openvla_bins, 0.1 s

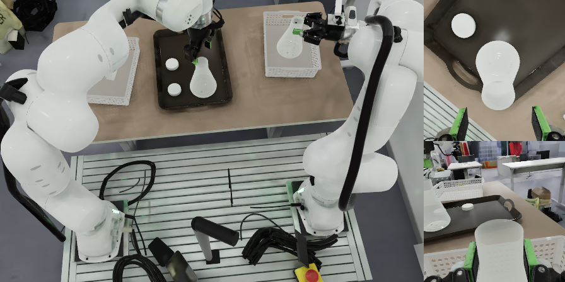R 318 -435 1243, -99 -15 8, 17 -91 39, 46. L -35 -293 1115, 1 39 92, 57 -76 32, 69. Camera 1120, -2 -40 -92

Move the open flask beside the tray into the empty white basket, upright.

128 129 129 128 128 128 43 128 132 137 128 128 128 216
